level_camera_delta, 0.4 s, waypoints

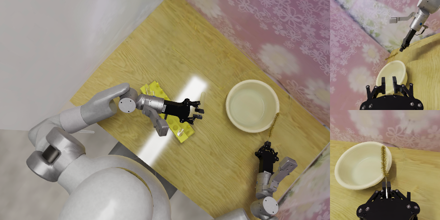R 407 1081 -25, 27 47 84, 92 13 -37, 3. L 120 955 87, 97 13 -18, -22 60 -77, 17. Camera 1214, 0 99 11, 100 0 0

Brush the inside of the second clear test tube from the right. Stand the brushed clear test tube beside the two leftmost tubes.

R455487481506495506497 L546510506534501496483
